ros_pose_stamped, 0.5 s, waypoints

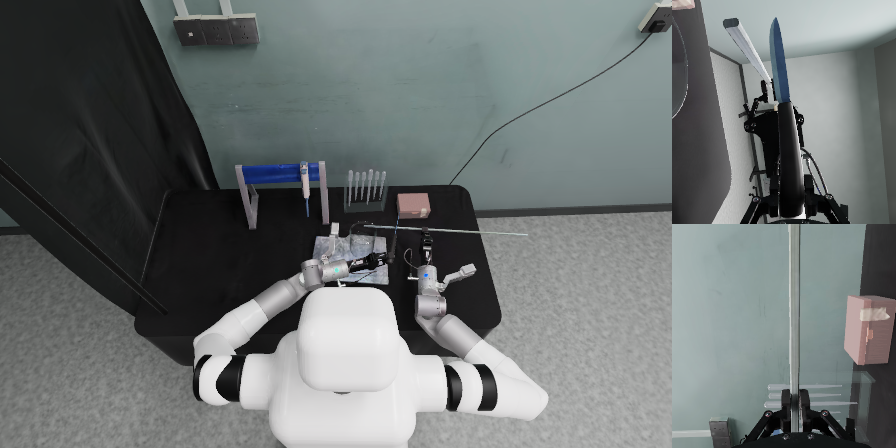R 515 -259 173, 100 -4 1, 1 1 -100, 8. L 409 -136 188, 27 -96 1, -11 -2 99, 23. Camera -136 5 1222, 54 2 -84, 3 -100 0
right_pose: {position: {x: 0.5153, y: -0.2586, z: 0.1728}, orientation: {x: -0.485, y: 0.510, z: -0.510, w: 0.494}}
right_gripper: {position: 0.0082}
left_pose: {position: {x: 0.4089, y: -0.1360, z: 0.1879}, orientation: {x: 0.700, y: 0.060, z: 0.136, w: 0.699}}
left_gripper: {position: 0.0233}

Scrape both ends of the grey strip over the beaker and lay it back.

right_pose: {position: {x: 0.5153, y: -0.2585, z: 0.1727}, orientation: {x: -0.485, y: 0.510, z: -0.511, w: 0.494}}
right_gripper: {position: 0.0021}
left_pose: {position: {x: 0.4106, y: -0.1178, z: 0.1776}, orientation: {x: 0.700, y: 0.062, z: 0.136, w: 0.698}}
left_gripper: {position: 0.0126}
